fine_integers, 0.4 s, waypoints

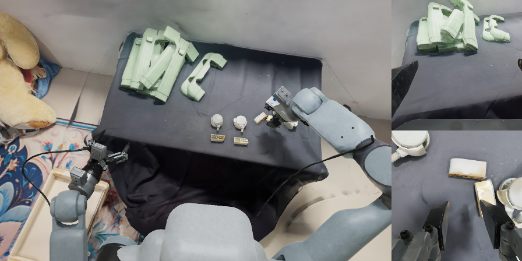R 581 -236 70, 26 17 -95, 79 -60 11, 36. L 421 328 161, 94 -26 -24, -27 -96 -1, 101. Camera -5 26 1168, 42 3 -91, 10 -100 2
58110,-23626,6991,-27413,-13906,-4865,3599,42119,32843,16135,23294,-3338,18290,10140

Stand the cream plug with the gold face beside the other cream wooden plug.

60121,-27923,7026,-26679,-15939,-3032,3458,42119,32843,16135,23294,-3338,18290,10140
